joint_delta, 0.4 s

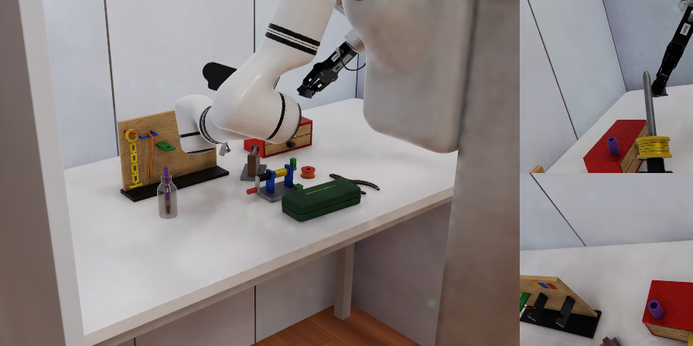R joints 24 90 -102 -93 -115 -58 191, 434 -129 173, 46 51 -73, 32 -86 -40, 32. L joints -6 -113 101 67 67 48 -63, 395 48 144, 55 -79 -28, -83 -48 -27, 16. Camera -631 852 578, 72 -57 -39, -62 -78 0

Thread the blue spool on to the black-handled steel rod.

R529496551438589460597468 L500500500500500500500484
